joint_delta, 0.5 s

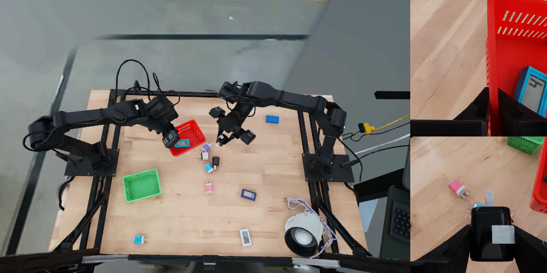R joints -20 108 96 -61 -37 -65, 59 -35 193, -49 42 -76, 66 75 -2, 31. L joints 24 72 52 -35 8 -13, 104 152 155, 10 -57 -82, -85 -48 23, 3. Camera -294 53 1046, 39 -2 -92, 2 -100 3

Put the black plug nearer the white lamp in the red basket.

R508551682504558729469 L500500500500500500497
